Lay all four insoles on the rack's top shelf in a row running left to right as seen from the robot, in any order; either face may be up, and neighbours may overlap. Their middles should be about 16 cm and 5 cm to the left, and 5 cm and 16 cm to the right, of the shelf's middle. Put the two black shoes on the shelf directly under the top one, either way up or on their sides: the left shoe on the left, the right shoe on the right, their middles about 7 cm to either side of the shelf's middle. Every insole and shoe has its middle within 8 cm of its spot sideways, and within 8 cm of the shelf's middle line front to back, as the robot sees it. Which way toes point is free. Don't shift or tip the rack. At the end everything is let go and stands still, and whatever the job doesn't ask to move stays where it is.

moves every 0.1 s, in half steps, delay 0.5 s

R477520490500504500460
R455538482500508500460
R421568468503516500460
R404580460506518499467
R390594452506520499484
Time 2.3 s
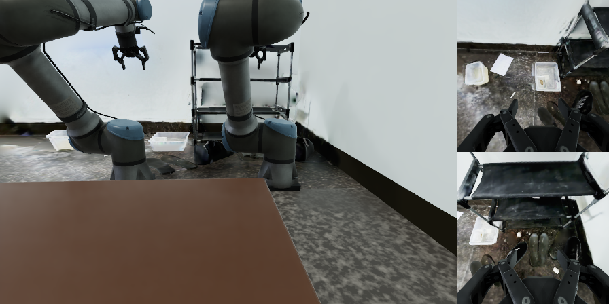C517 R525490564498587549600501503087 L390490558497588547600499507087

R392594453503518500491
R392600456503518500500
R394602457503518500500
R398608458503520500500
R401610457503520500500
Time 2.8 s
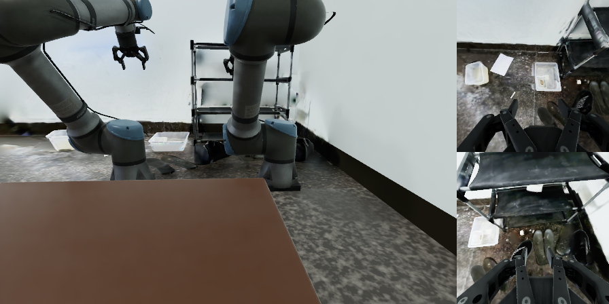C517 R510503558503586550600501493043 L390490558497588547600499507087

R409616461504522498500
R411620460504522498500
R422628466502524497500
R428630469503524500500
R449614477503522500500
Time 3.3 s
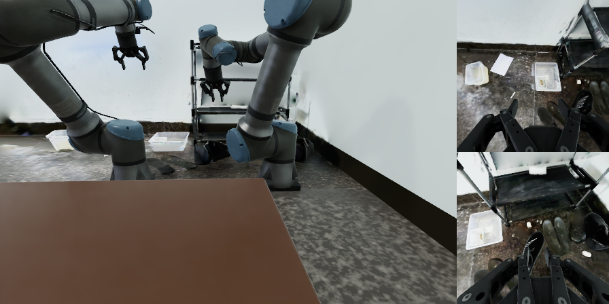C517 R486526548511585551598500478038 L390490558497588547600499507087

R462596483503520500500
R483552492501512498500
R490522497
hold
hold
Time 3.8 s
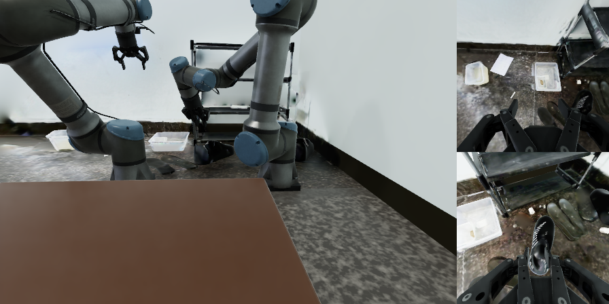C517 R467555540522583551592500460038 L390490558497588547600499507087

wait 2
R502518504
R503536505
R507548508
R507546508
R507542511
R505538509
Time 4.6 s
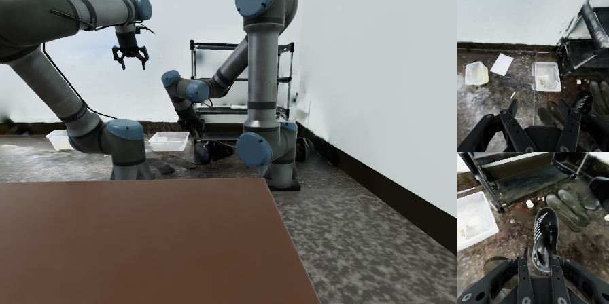C517 R464564538526583550589500454038 L390490558497588547600499507087

R505536509
R507536508
R507536508
R507532508
R503520505
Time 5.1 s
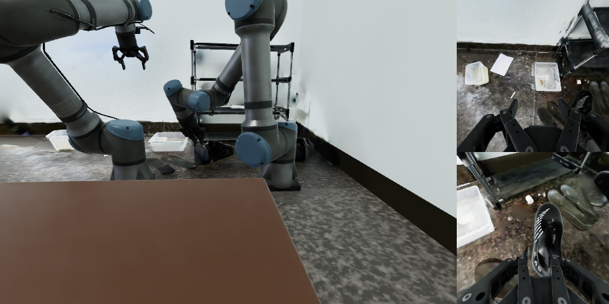C517 R465573540526583550589500454038 L390490558497588547600499507087

R503510502
R500502500500498500462
R500502500500498500462
R500502500500500500463
R503502500500500500478
